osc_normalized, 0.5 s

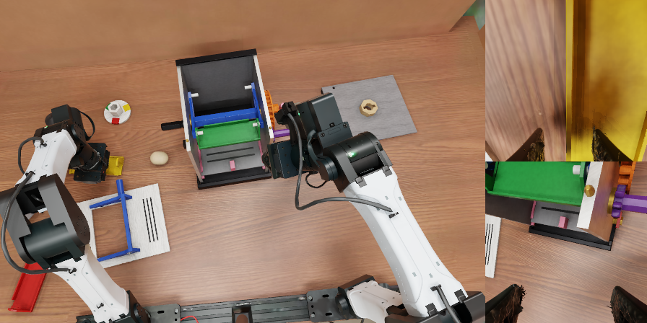R 305 -101 256, 33 40 -86, 27 -91 -32, 54. L 388 354 23, 1 1 -100, 99 -13 1, 32. Camera 54 -9 947, 34 -2 -94, -9 -100 -1

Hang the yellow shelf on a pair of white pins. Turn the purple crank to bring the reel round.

[0.020, -0.152, -0.077, 0.255, 0.163, -0.469, -0.19, 0.000, 0.000, 0.000, 0.000, 0.000, 0.000, 0.28]
